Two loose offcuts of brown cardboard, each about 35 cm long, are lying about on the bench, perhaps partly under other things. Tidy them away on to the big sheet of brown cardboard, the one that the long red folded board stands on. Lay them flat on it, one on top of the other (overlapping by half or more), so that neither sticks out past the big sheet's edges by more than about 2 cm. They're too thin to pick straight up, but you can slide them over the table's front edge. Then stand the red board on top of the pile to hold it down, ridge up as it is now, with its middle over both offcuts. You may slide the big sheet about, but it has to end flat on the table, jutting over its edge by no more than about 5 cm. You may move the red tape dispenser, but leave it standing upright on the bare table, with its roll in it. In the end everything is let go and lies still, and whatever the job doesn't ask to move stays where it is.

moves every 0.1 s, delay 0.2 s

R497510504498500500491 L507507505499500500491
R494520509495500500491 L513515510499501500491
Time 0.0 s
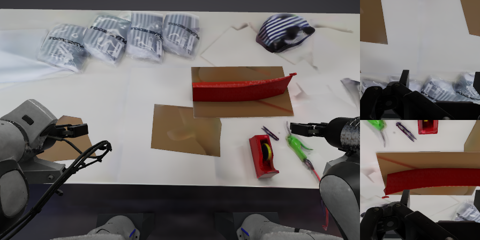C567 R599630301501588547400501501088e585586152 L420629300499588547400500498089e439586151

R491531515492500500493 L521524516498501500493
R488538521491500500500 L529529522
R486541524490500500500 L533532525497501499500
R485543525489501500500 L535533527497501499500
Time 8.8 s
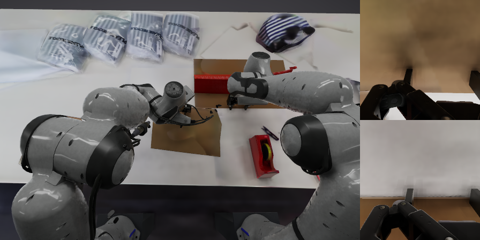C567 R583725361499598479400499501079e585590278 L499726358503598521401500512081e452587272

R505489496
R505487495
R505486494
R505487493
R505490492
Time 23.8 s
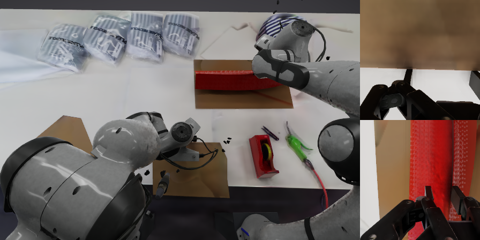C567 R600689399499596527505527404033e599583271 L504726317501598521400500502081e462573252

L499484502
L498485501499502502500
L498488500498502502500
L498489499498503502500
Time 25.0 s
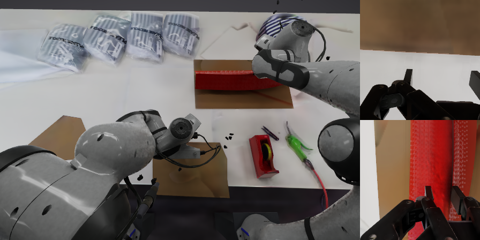C567 R600689399499596527505527404033e599583271 L505718319502598522400501501081e458569248

L499498501
L500498502
L500499502
L501500502
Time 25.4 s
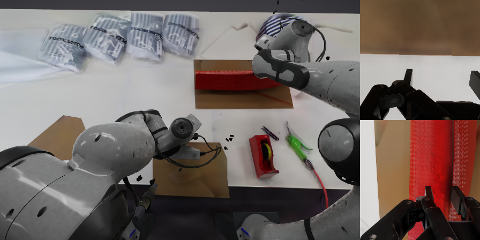C567 R600689399499596527505527404033e599583271 L504717318500598521400500503081e457569248

L501501501
L501501501
L501501501
R510500496500504500490 L498494494504504505464
R520500492500507500490 L495488487508507510464
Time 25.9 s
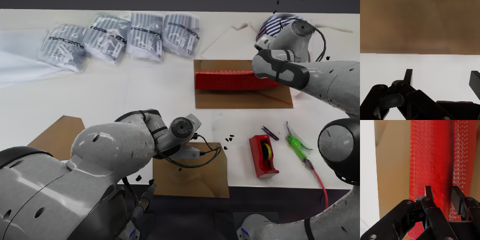C567 R600689399499596527505527404033e599583271 L504717318500598521400500504081e457569247

R532500487500511500490 L493481480512510514466
R539499482500514500490 L492475473514511515476
R541497479500516499490 L491474469515512516486
R541495477500516499490 L488476468516512516495
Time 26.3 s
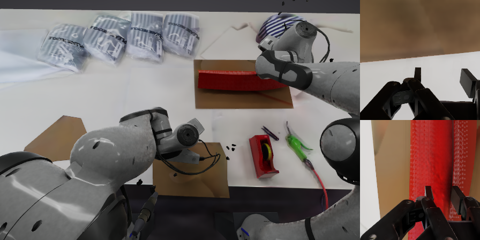C567 R607690397500596527498527404033e600583270 L503714315490595530402486514049e457567242

R539494477500516499490 L488482468516512515500
R538494477500517500490 L489487469515512515500
R538495477500517500490 L491493468514512515500
R538495477500517500490 L494496466515513515500
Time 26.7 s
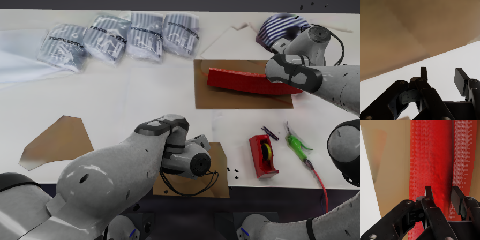C567 R619690393504596527486527405033e602581268 L500709308480587544408467523044e456564234

R538496478500517500490 L497498465515514515500
R538495478500517500490 L499498465515514514500
R538495478500516500490 L500499465515514514500
R538495479500516500490 L502499465515515515500
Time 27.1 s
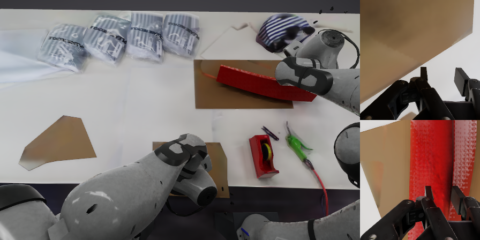C567 R631690387508596526472527408033e604579265 L498708299472575559420448528044e457563229

R538495479500516500490 L504500463515515515500
R538495479501517500490 L506503462515515516500
R537495479501517500490 L508506462514515515500
R537496479501517500490 L509508461514515515500
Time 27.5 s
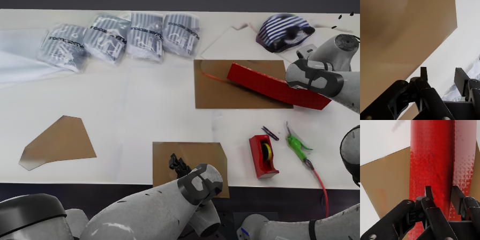C567 R644690382512596524459527413033e605578263 L498705290470560574435430529044e461563225

R537495480500516500490 L510509459513514516500
R537495480500516500490 L510509457514514517500
R537495481500516500490 L513510455513514516500
R537495481500517500490 L516510455513513516500
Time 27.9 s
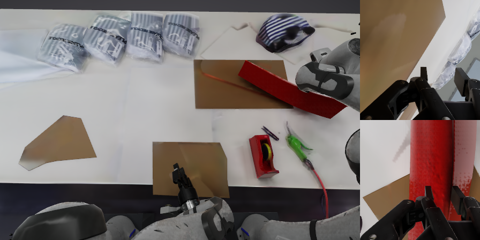C567 R658690375516596522445527421033e608577262 L501704277474540588455414526044e471567221

R537495481500517500490 L518511454513513516500
R538495481500517500490 L519511454513513516500
R538495482500516500490 L519512453513512516500
R539495483499516500490 L519511453513512517500
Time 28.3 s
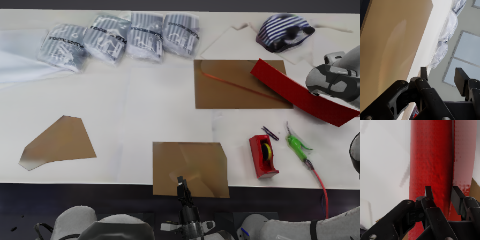C567 R670689369519596520434528430033e610577261 L505703264482523596473405518044e483573215

R539495484499516501490 L519514454512511517500
R540496486499517501490 L519516456512511516500
R538497488499516501490 L516527462510509514500
R536498490499515500490 L513537468509507512500
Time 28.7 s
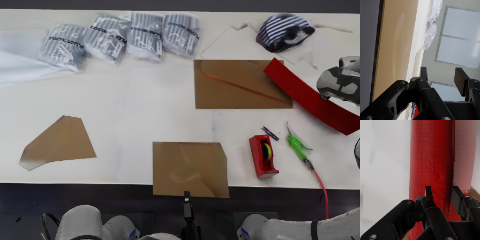C567 R682689363522596518425528441033e612578260 L511703251492509599490401508044e494583208

R525500496499511500490 L507534480506504508500
R514500501498507500490 L503537489504502505500
R506500505498505501490 L501535497503501503500
R503500506498503501490 L501533500
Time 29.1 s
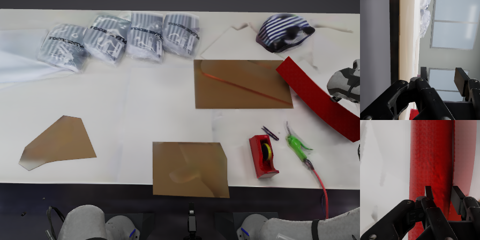C567 R690688359524596516419528449033e613578260 L514711243498502600500400502044e503593203

R502500506499503500490 L502529502
R502500505 L503526501502502499500
R502500505 L503523501502503499500
R502500503 L504521501502503499500
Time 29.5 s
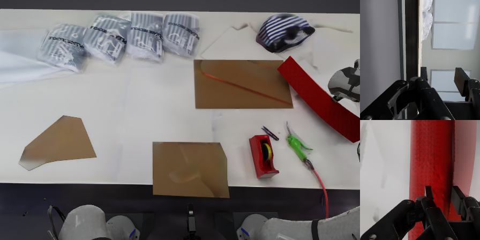C567 R690688359523596515418528450033e614579260 L513717243496502600502400502044e507600202

R502500502 L504519501502503498500
L504518502502503498500
L503518502502504498500
R501499498 L503517502502504498500
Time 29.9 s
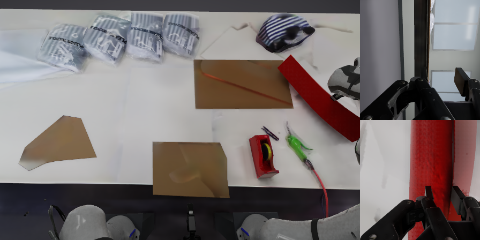C567 R691688361523596514417527451033e614580261 L513721242496502600502400502044e509604202

R500499498 L503515502502504498500
L503512502502504498500
L503509502502503498500
L503508502502503498500
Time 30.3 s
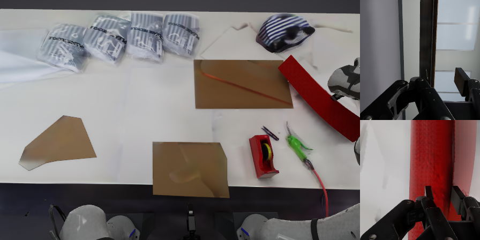C567 R691688361524596514417527451033e614580262 L513723242496501600502400502044e510607201

L503507503502503499500
L502507503501503499500
L501507502501503499500
L501507501
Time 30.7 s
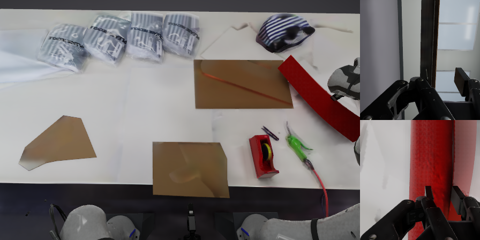C567 R691688361524596514417528451033e614580262 L514724243497500600501400500044e510608200

L501505500
L501503500
hold
hold
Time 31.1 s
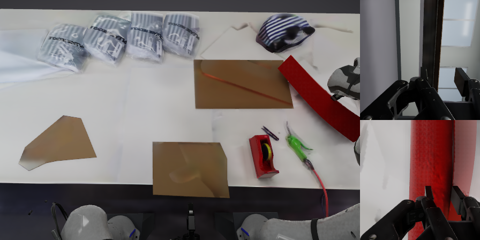C567 R691688361524596514417528451033e614580262 L514725243499499600501400499044e511609199

hold
hold
hold
hold
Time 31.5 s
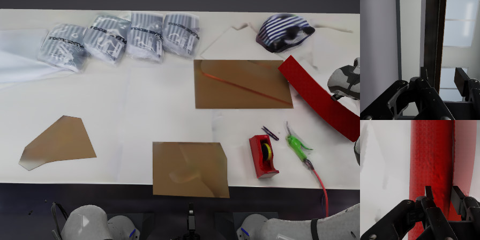C567 R691688361524596514417528451033e614580262 L514726243499500600501400500044e511610199

hold
L499498501
L499498501
L499498501
L499499501
L498499501
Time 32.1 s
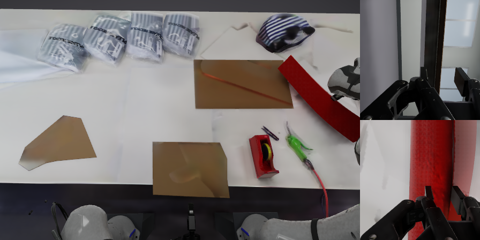C567 R691688360524596514417528451033e614579261 L515726243499500600500400500044e511609199

L498499501
hold
hold
hold
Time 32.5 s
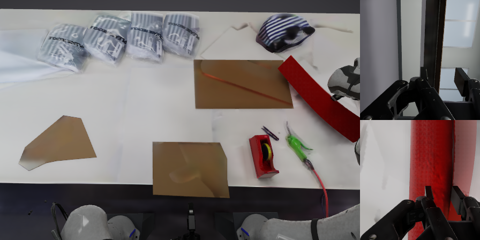C567 R691688360524596514417528451033e614579261 L514725243498500600500400500044e511609199

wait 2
L500500508
L500500517
L499500527
L499500534
L498499536
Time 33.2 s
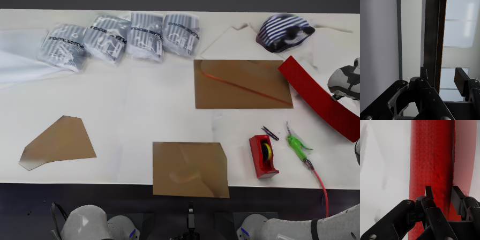C567 R691688360524596514417528451033e614579261 L514725245499500600501400500044e511609200

L499499535
L500499524500501500460
L501499513500501499460
L501499505500502499460
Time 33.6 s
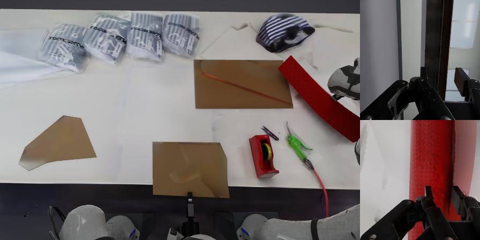C567 R691688360524596514417528451033e614579261 L513725255498500600501400500043e511607205

L502499501500502499468
L502499501500502499478
L503499502500501499487
L503500501
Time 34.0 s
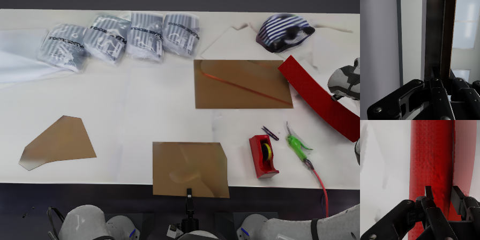C567 R691688360524596514417528451033e614579261 L513724258498500600501400500004e511607206

L502497501
L502488501
L502478501
L503465501
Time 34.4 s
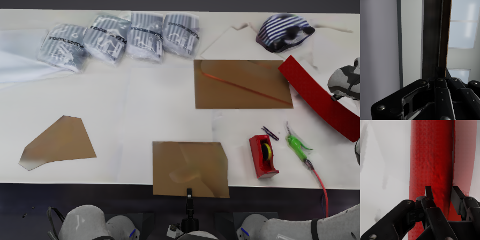C567 R691688360524596514417528451033e614579261 L513724258498501600501400501003e510605206

L502455500
L502448500
L500444500
L499446507
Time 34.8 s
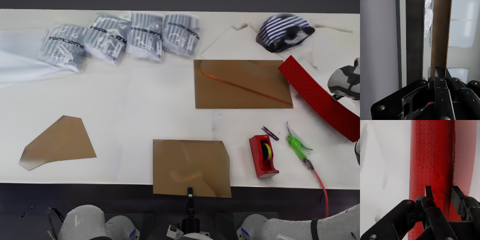C567 R691688360524596514417528451033e614579261 L514715259499500600501400500003e505597207

L499448514
L500460526
L503472536
L506484544
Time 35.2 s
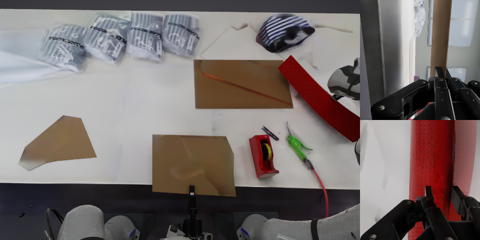C567 R691688360524596514417528451033e614579261 L515701262499500600501400500003e497585209

L507492548
L507496548
L508498547
L510498546
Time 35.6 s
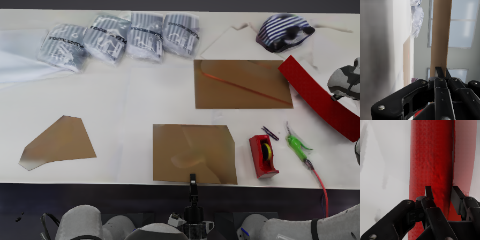C567 R691688360524596514417528451033e614579261 L516698275498501600500400501003e492580215

L512497546
L513497546501501500497
L515497547
L516497548
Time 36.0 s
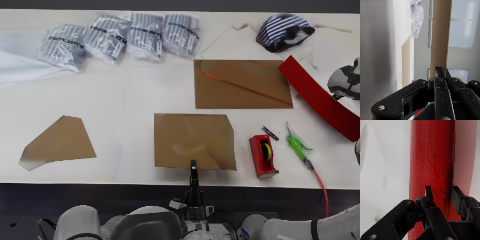C567 R691688360524596514417528451033e614579261 L517698289499501600501400501003e491580221

L517497548
L518498548
L519499548
L521500548
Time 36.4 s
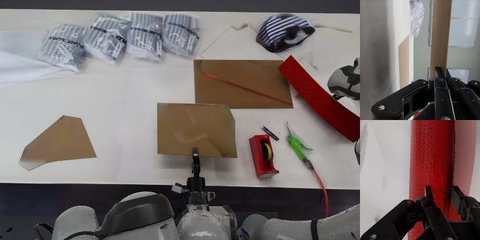C567 R691688360524596514417528451033e614579261 L520697301500501600501400502003e490580226

L522502549
L524504549
L525505549
L527506549
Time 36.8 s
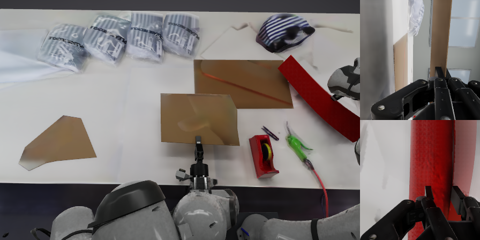C567 R691688360524596514417528451033e614579261 L524696316499502600500400502003e489581232

L529506549
L531507548
L532507548
L533507548
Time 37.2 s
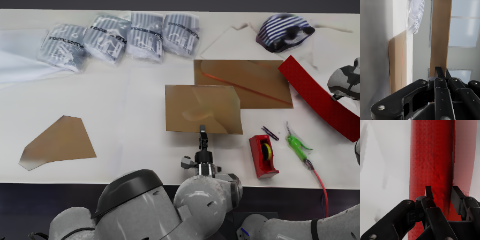C567 R691688360524596514417528451033e614579261 L529695327499502600500400502003e490583236

L534507548
L535507547
L536508546502501500497
L538508545
